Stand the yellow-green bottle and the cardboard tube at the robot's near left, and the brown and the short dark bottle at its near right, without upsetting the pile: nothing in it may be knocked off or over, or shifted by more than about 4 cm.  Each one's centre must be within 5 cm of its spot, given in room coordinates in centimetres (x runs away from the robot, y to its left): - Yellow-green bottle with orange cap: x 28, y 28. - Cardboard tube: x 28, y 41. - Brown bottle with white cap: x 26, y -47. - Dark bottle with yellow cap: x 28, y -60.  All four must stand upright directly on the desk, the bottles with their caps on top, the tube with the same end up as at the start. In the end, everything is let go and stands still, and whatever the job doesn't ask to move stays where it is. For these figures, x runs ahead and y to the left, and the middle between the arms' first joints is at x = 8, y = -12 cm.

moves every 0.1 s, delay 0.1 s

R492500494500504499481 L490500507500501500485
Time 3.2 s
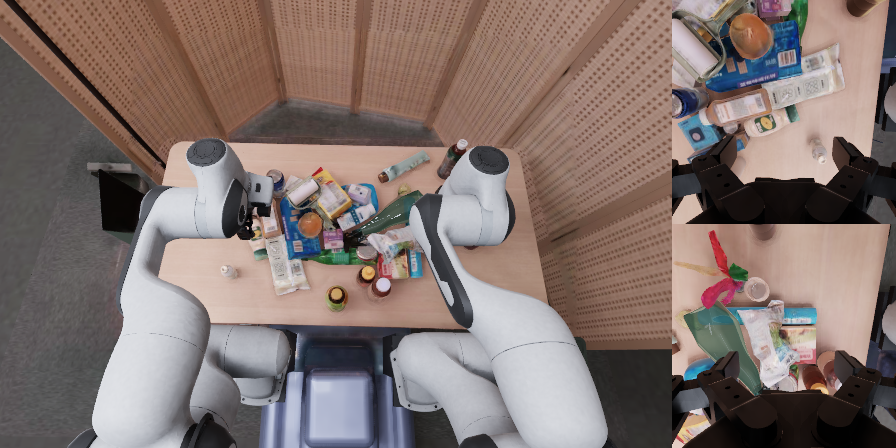C569 R569713327502600501501501400085e566630207 L445712330502600501497501400085e441630211

R485500488500508497481 L480501515500503500485
R474502478499514494485 L463503528500505500489
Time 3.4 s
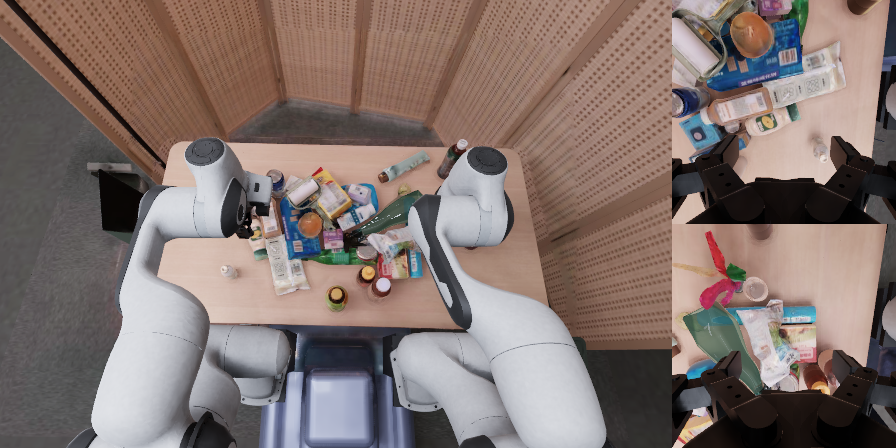C569 R567713326503600501497501400077e566630206 L443712332502600501496501400077e440629213

R469503474499520492494 L455505534499507501500
R467506473498522492500 L451508537499508501500
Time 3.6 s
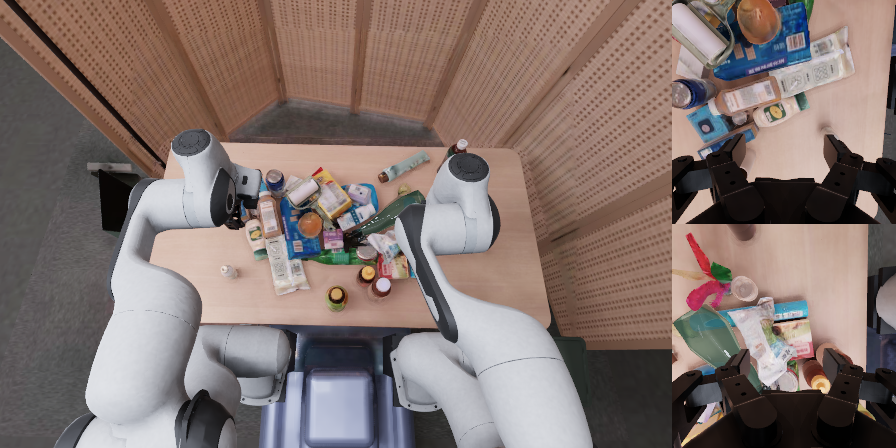C569 R561714321508600499484500401066e564632202 L434713338502600501491501400070e440626220

R468507473498522492500 L452511537499508501500
R470511474497521493500 L453518536500508500500
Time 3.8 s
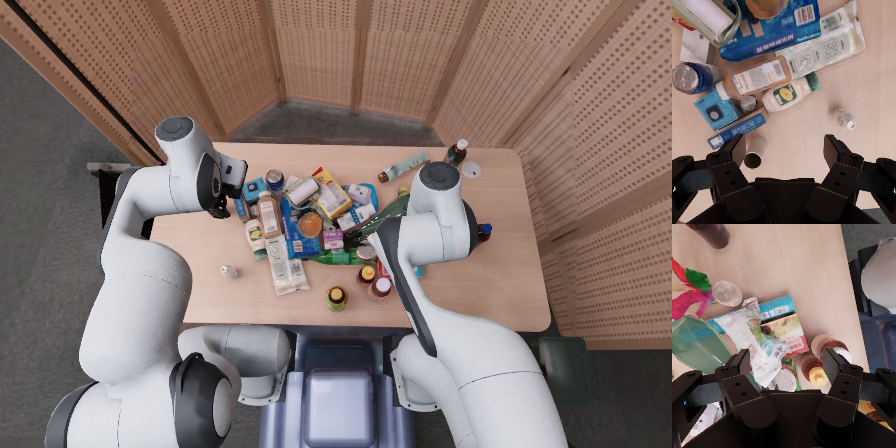C569 R554715315513599496468500405066e561634200 L424715346502600500485501401070e439623230

R469514475497521493500 L454523535500509500500
R471520477496522493500 L459532532500509500500
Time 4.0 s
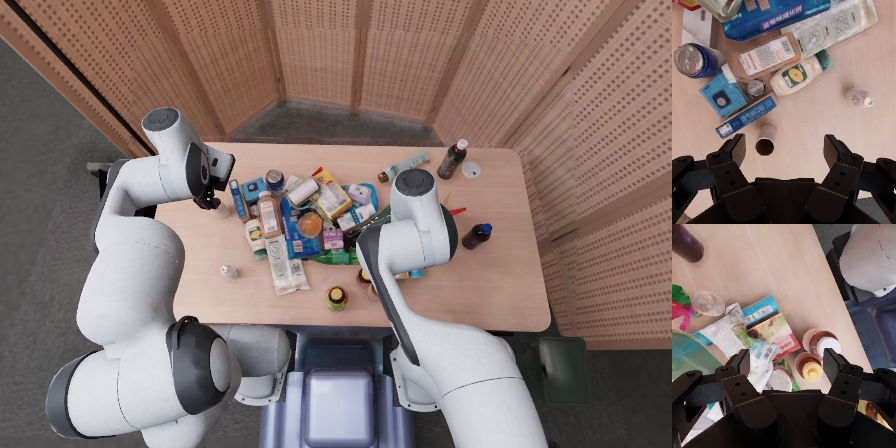C569 R549717311517598493457500410066e560635199 L417718352501600500480501402070e438622238

R473524479495522493500 L463537530500508500500
R478530484494521494500 L471547525500508501500
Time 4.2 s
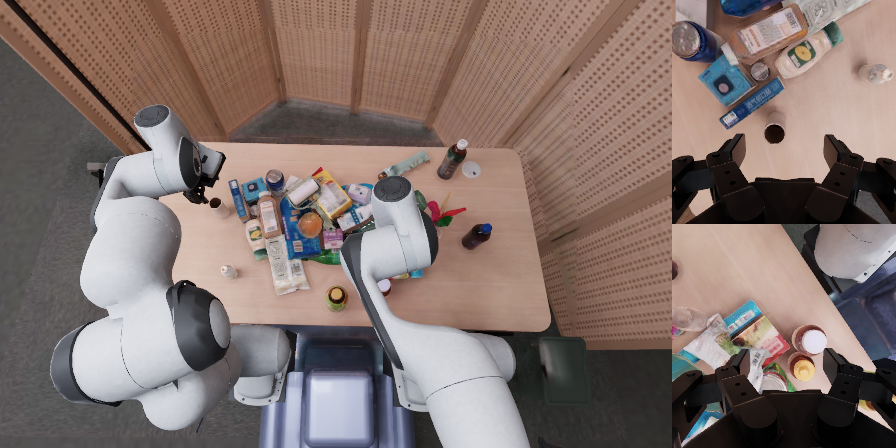C569 R542722304521597485439501421066e557634200 L406726360501600500472500404070e436622252

R481533487494521495500 L475551520500508501500
R488535492494520496500 L486552513500507500500
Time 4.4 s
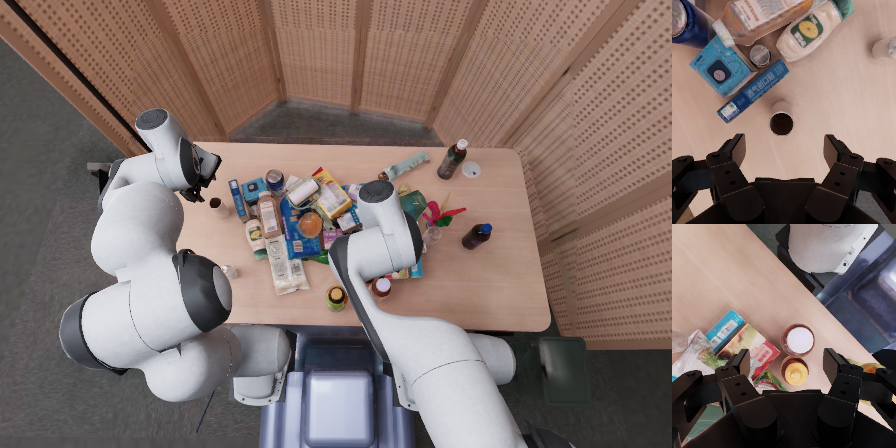C569 R537729301522595477427500432066e554632205 L400737365500600500466500406070e435623263

R492535496494518496500 L490548509500506500500
R497526499497511498500 L496533504501504500500
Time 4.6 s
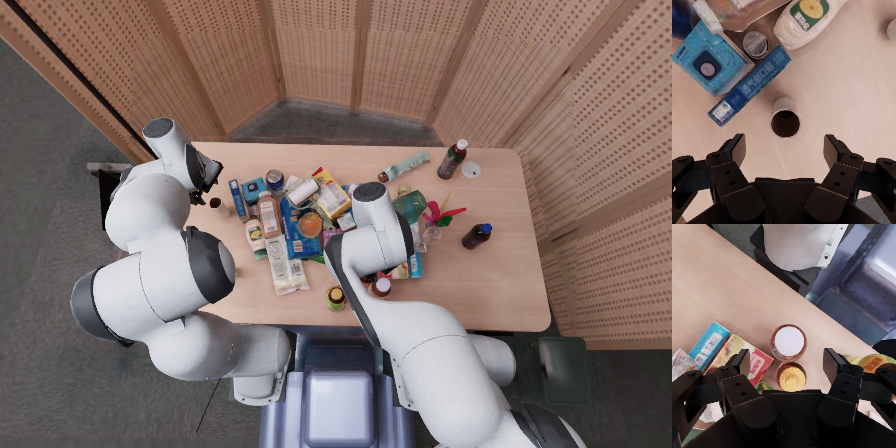C569 R535736299521593470417500444066e552629212 L397748367500600499461499408070e435625272

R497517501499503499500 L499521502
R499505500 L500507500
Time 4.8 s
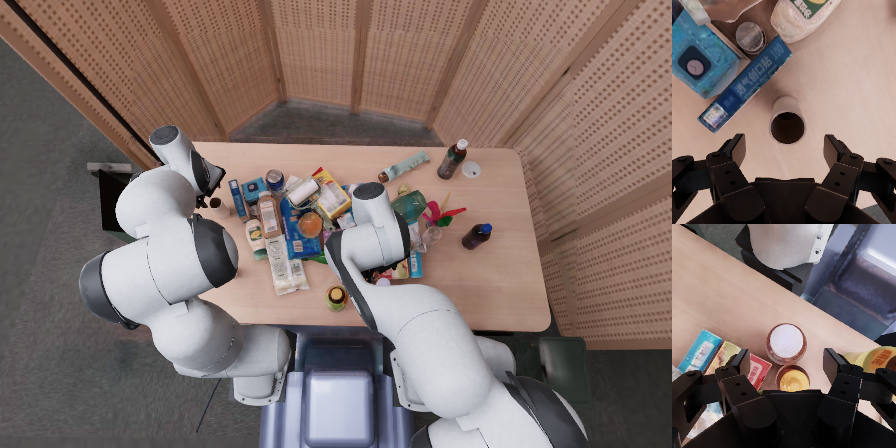C569 R534741299520592466414499449066e551627218 L397755368500600500459500409070e435627276

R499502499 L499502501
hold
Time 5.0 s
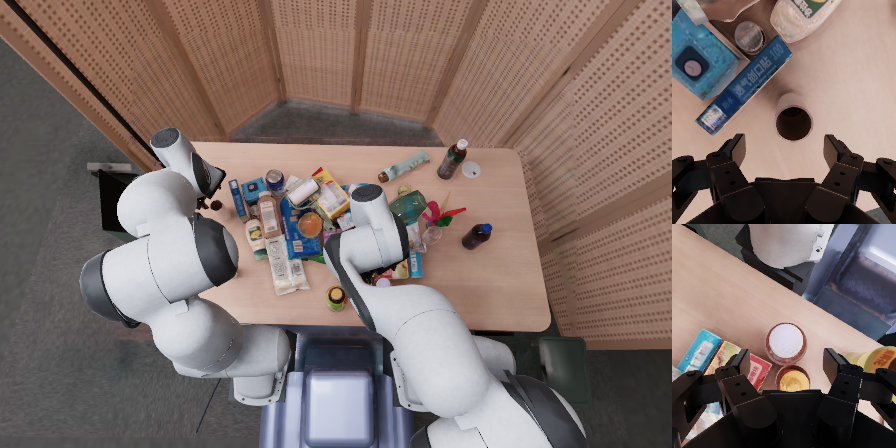C569 R534742299520592467414500448066e550627218 L397756367500600500459500409070e435627277

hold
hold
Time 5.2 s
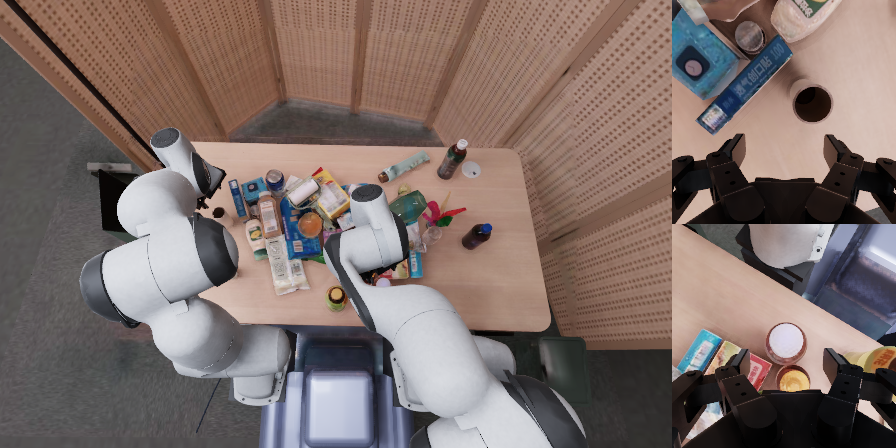C569 R534742299520592467414500448066e550627218 L397756368500600500459500409070e435627277

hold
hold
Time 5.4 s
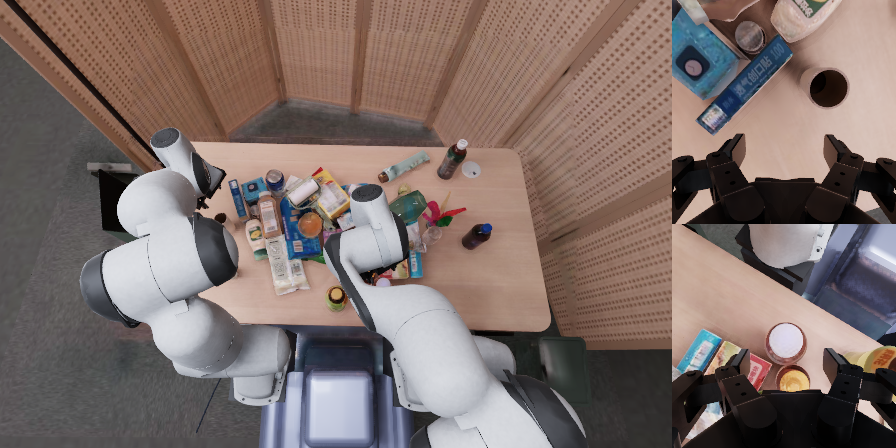C569 R534742299520592467414500449066e550627218 L397756368500600500459500409070e435627277

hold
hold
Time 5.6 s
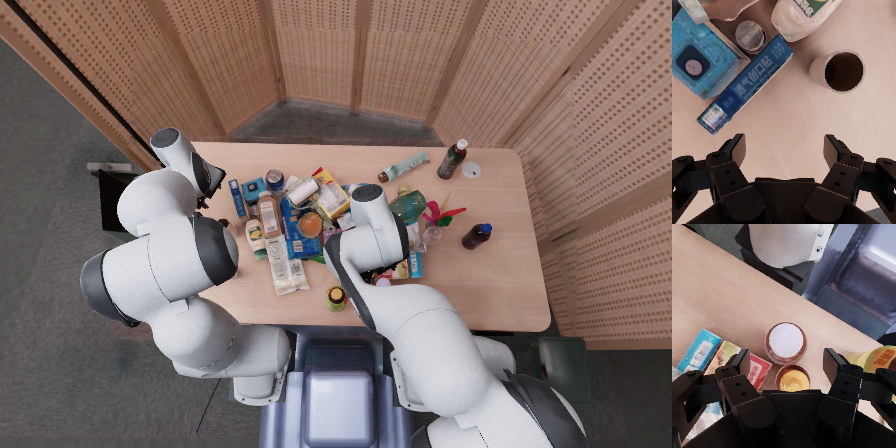C569 R534742299520592467414500449066e550627218 L397756368500600500459500409070e434627277

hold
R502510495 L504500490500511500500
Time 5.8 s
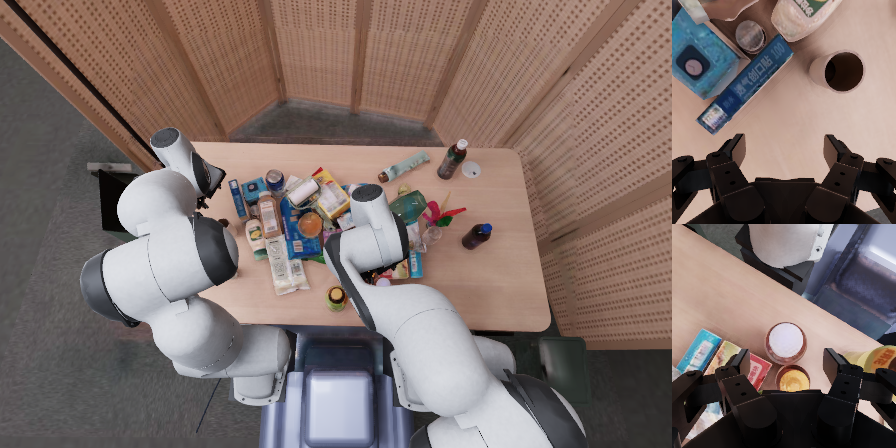C569 R534742299520592467414500449066e550627218 L397756368500600500459500409070e434627277

R505519491 L509501480500521500500
R507527488 L512501470500525500500
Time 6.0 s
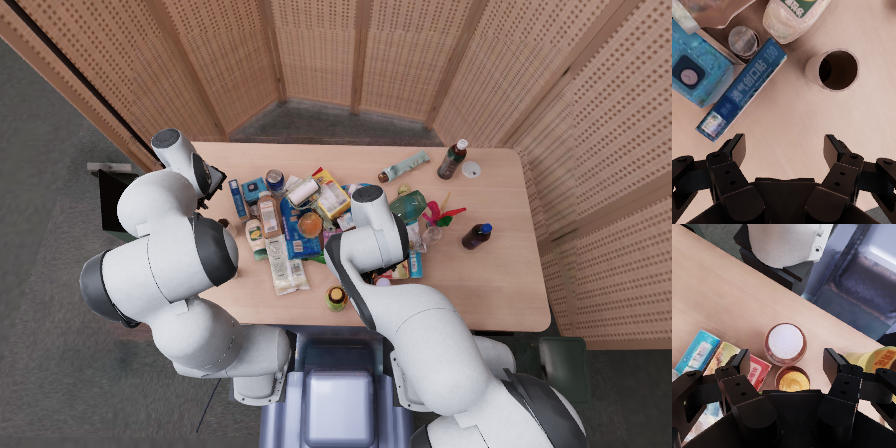C569 R535744298520592466414500449066e550627218 L398756366500600500449500414070e435627276

R507526489 L512500469500527500500
R504518492500500500460 L512503471500527500500
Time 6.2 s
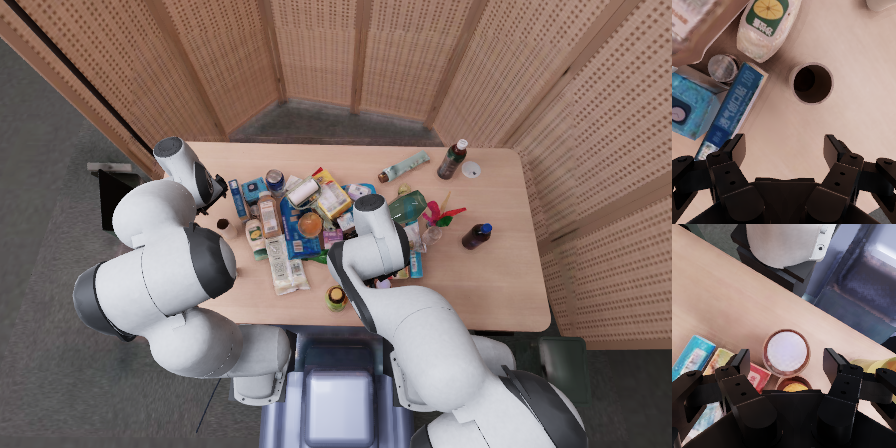C569 R536750295520592466414500449066e550627219 L400756360500600500432500426070e435625271

R502512495500500500460 L512506472501527500500
R500504499500500500460 L510514476501527500500
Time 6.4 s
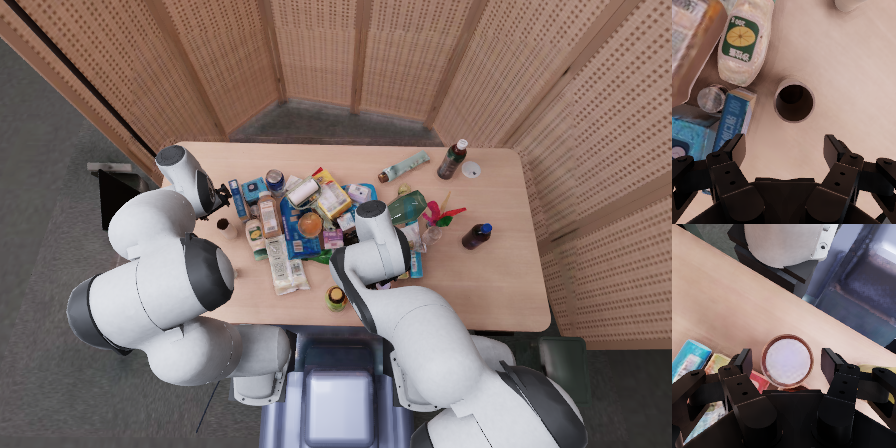C569 R537754294520592466414500449058e551626220 L403757354500600499418500442070e435624266

R500502500501500500460 L508519480500527500500
R500501500501500500460 L503526491500518501500
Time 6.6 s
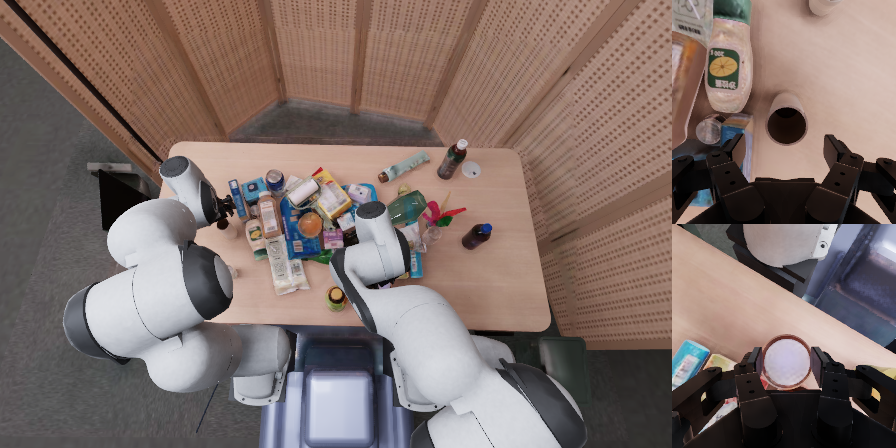C569 R537754293520592466414500449042e551626221 L405761349501600500408500461070e435623265

R500501500500500500461 L501530498500509501500
R500495500500500500461 L500525501500504500460
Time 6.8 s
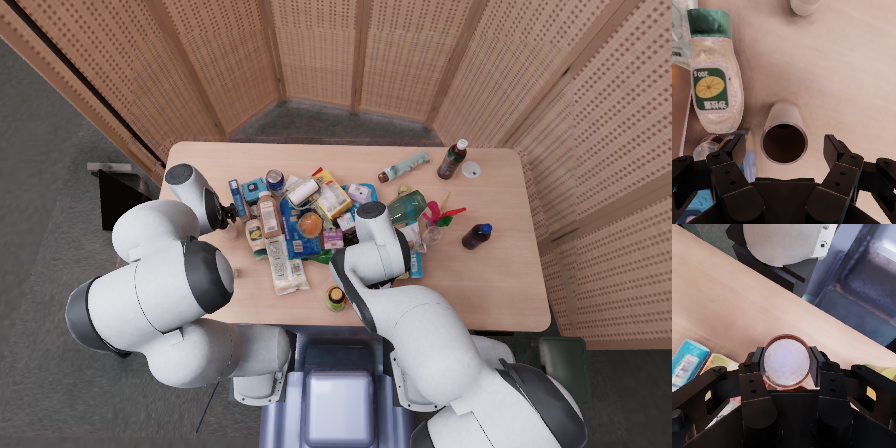C569 R537754294520592466414500449039e551626221 L405766347500600500404500471070e435624268

R500489500500500500461 L501516501500501499460
R500484500 L500504502501500500460
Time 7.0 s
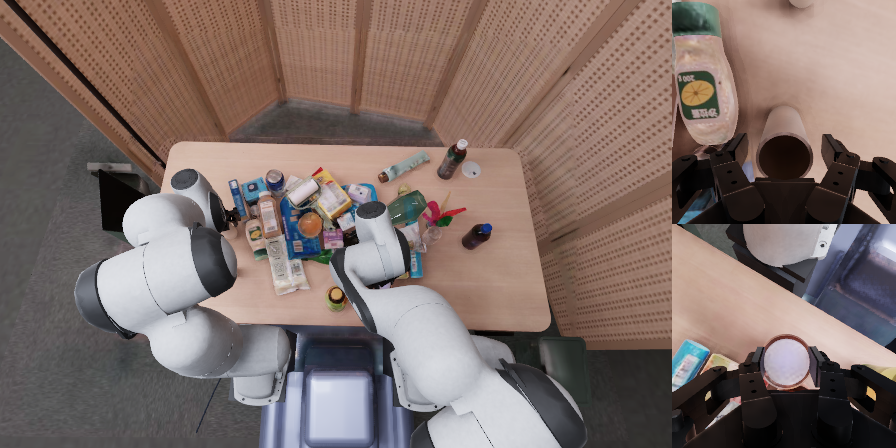C569 R537754294520592466414500449039e551626220 L405771347500600499404500473062e435626273

R500483499 L501501500501500500460
R500491499 L501501499500500500460
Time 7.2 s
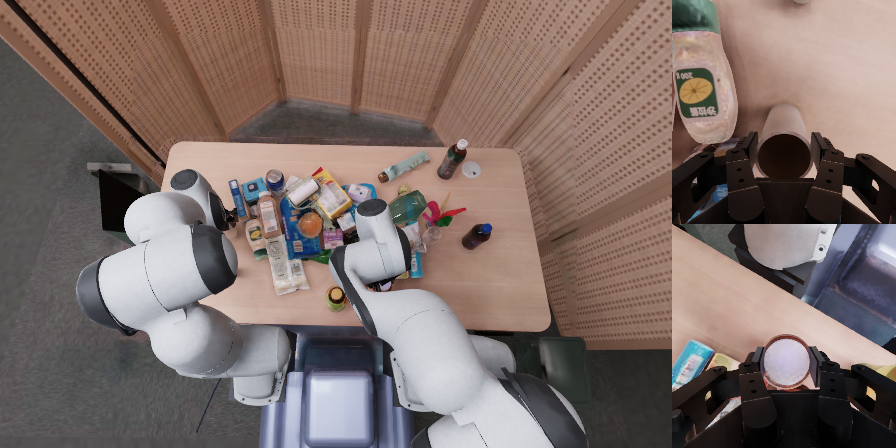C569 R537750294520592466414500449039e551627217 L405772348500600500404500473045e435626274

R501496499 L501501498500500500460
Re497502495 L501495498500500500460
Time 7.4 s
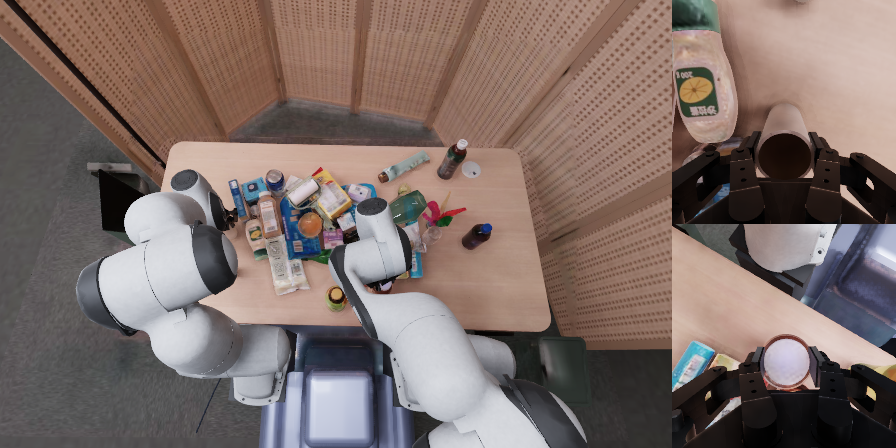C569 R537749294520592466414500449039e551628216 L405772348500600500404500473042e435626274

L501489498500500500460
R500498500 L501485499
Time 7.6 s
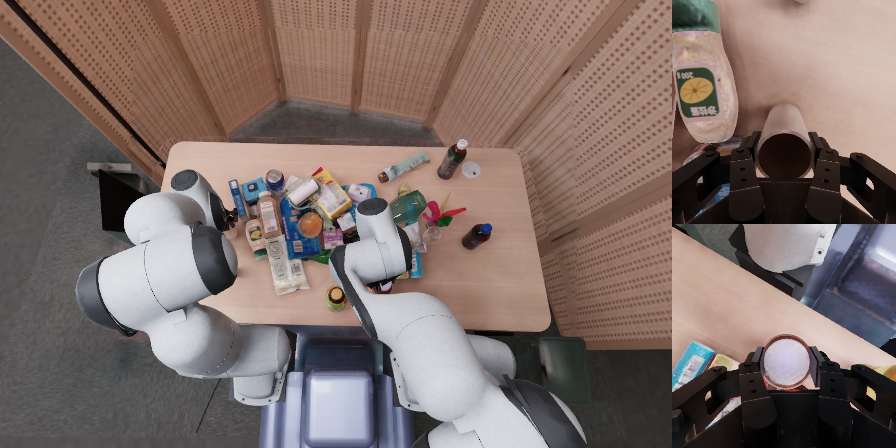C569 R537749293520592466414500449039e550628216 L405771348500600500404500473042e435626273

R500498500 L500485499
L499492498
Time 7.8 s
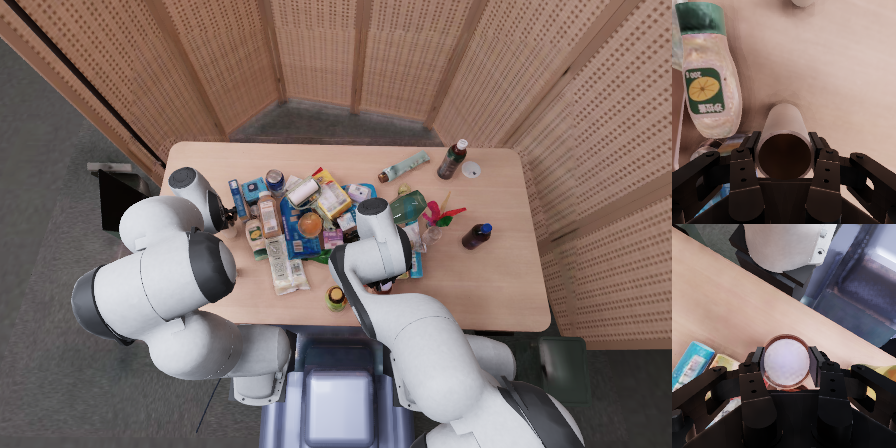C569 R537749293520592466414500449039e550628216 L405768348500600501404500473042e435625270

L499497499
hold
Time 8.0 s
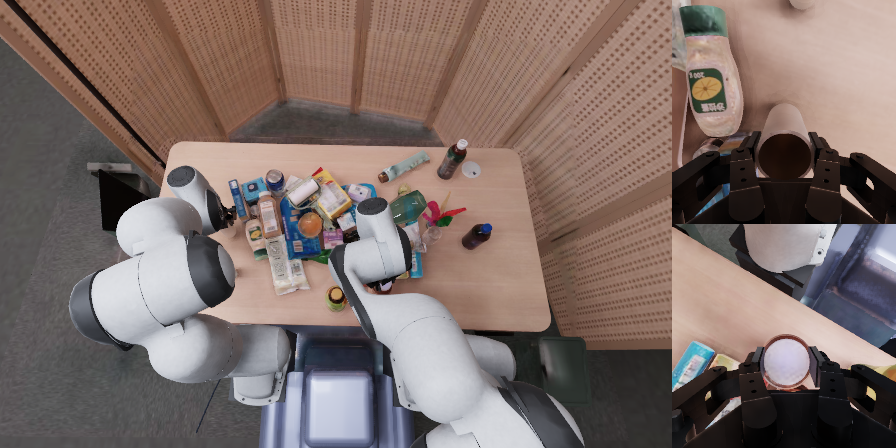C569 R537749293520592466414500449039e550628215 L405767348500600500404500473042e435624269

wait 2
R509490500500506500490 L494496489499496500490
R517481499500513500490 L488493479499492500490
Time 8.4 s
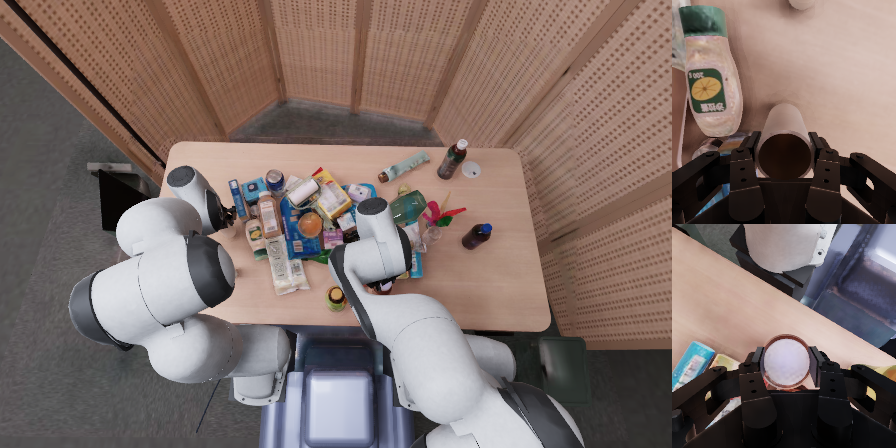C569 R538748293519592466413500451039e550628214 L405767347500600500404500472042e435624268

R538481500500521501490 L477492461500487500490
R551490500500526500490 L472495451501482500490
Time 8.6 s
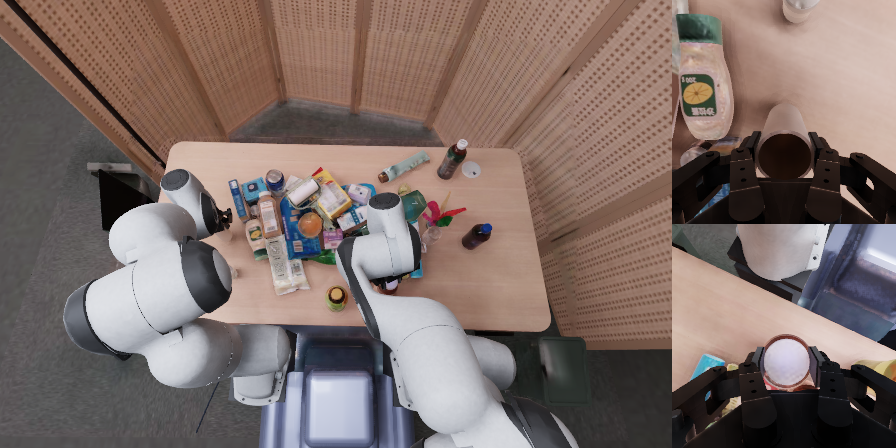C569 R543744293515592464407500462039e549630211 L401765342500600499407500464042e434623264

R561499501500528500490 L469499445500481500490
R559500503500528500490 L469499448501481501490
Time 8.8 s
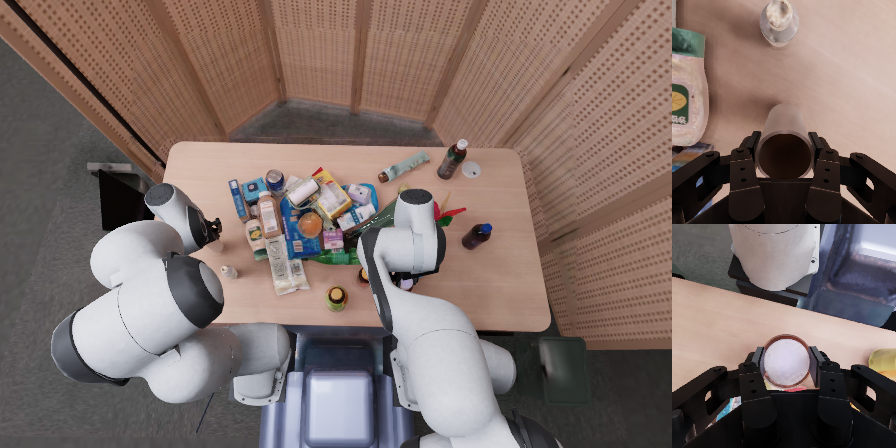C569 R555743293507592461401500483039e546632210 L394765331501600499413500451042e433622256

R557501502500528500490 L469500448500481501490
R558504499500527500490 L469502447500481501490
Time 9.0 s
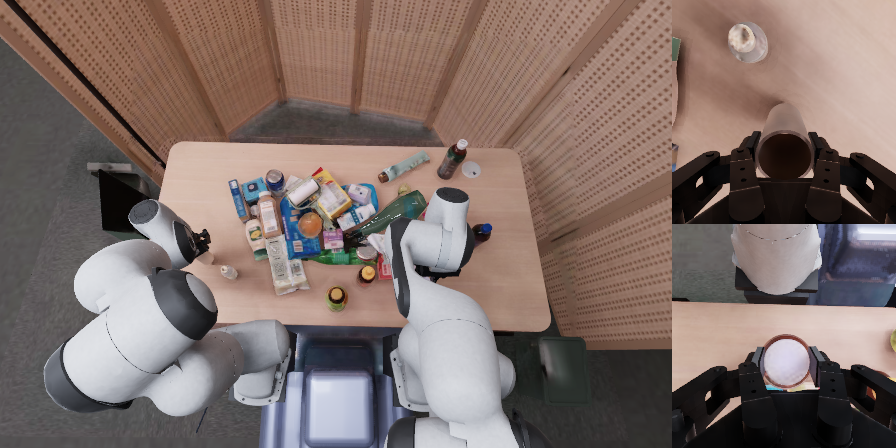C569 R567742293498592461400500505039e543631213 L387765320500600500421500438042e432622250

R555511496500526501490 L472504452500482500490
R552515495500526500490 L475505458501484500490
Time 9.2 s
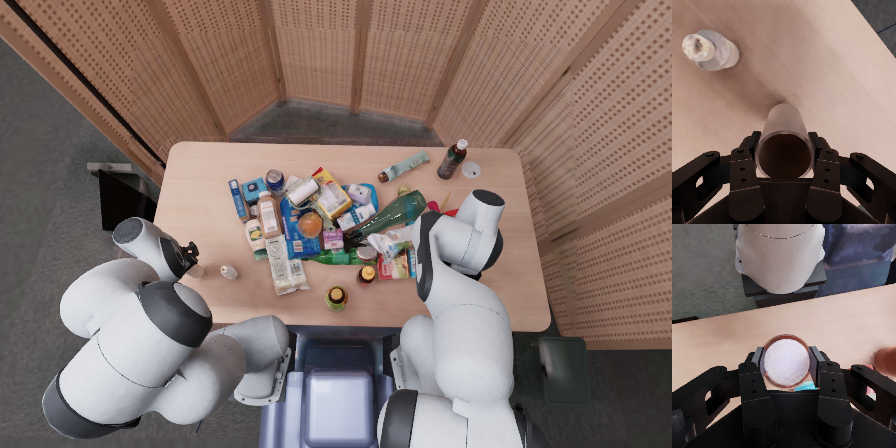C569 R579744292490592462403500526039e542629219 L380766308500600499431500427042e433622245

R536519495500518500490 L484508471501490500490
R521519497500510500490 L489509480500495501490
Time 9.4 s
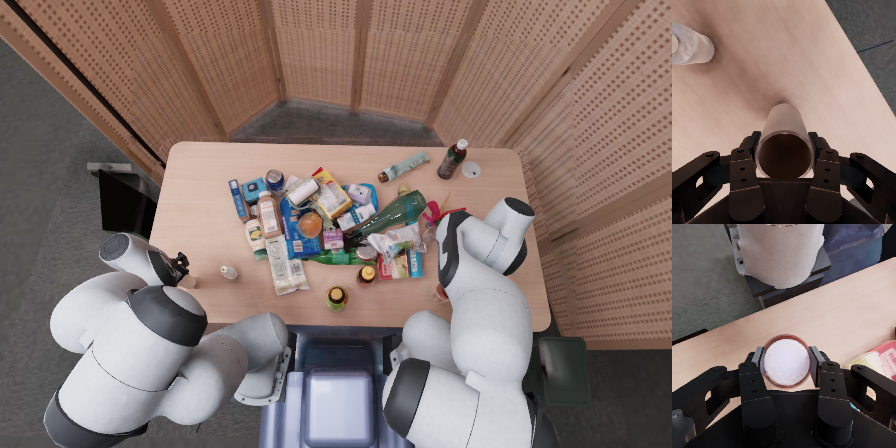C569 R589747290483592465410500543039e543627226 L375767300501600500440500420042e432622243

R505516499500504500490 L496510493
R502513500 L497510498
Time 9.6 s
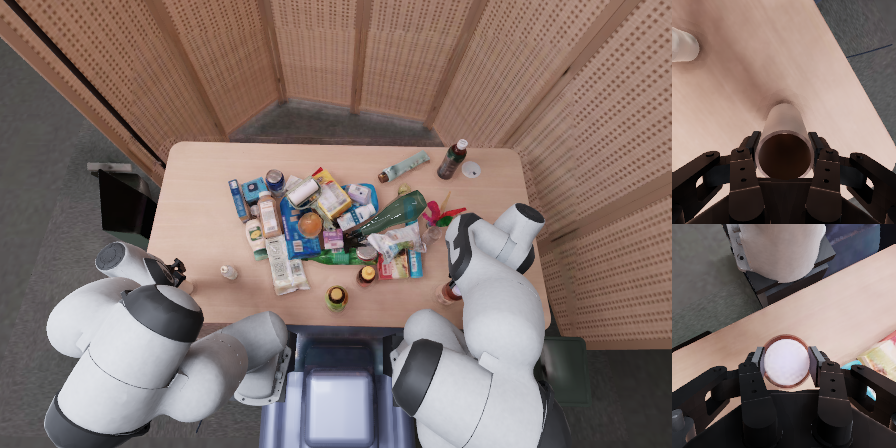C569 R592751290481592466412500548039e546625230 L373769297500600500442500419042e431622244

R501509500 L499508501
R501507500 L500506501
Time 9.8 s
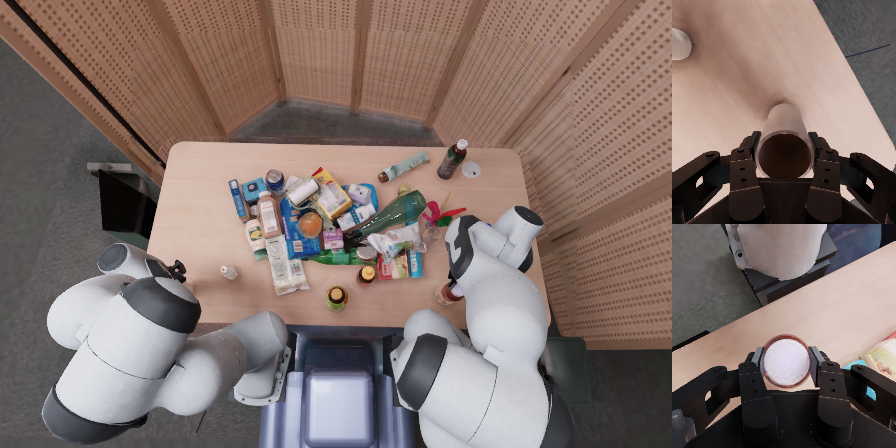C569 R592753290481592466412499548039e547624232 L373771296500600499442499418042e430622247

R501504500 L500502501
hold
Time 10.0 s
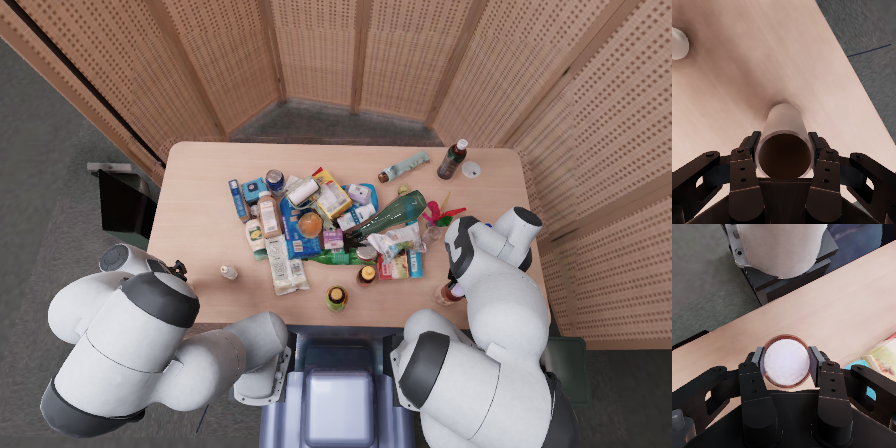C569 R592754290481592466412499548039e548624232 L373772297500600499442499418042e429622248

hold
hold
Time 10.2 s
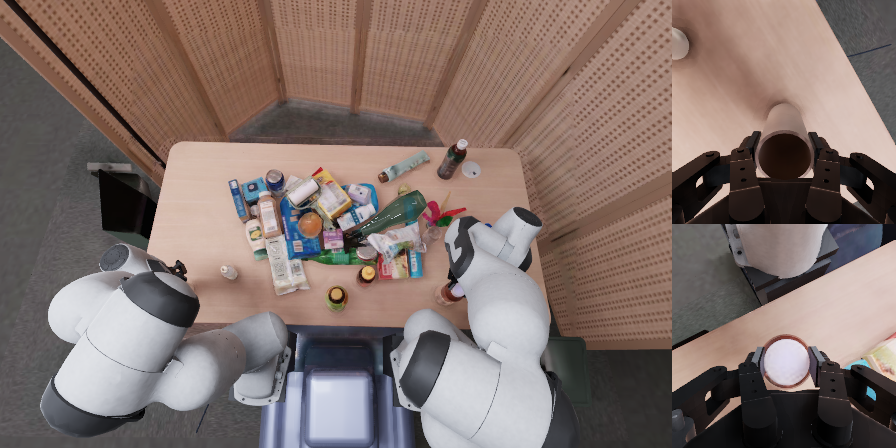C569 R593754290481592466412499548039e548624233 L373772297500600499442499418042e429622248

R500500500499500499528 L500500501501500500528
R500500500500500499528 L500500501501500500528
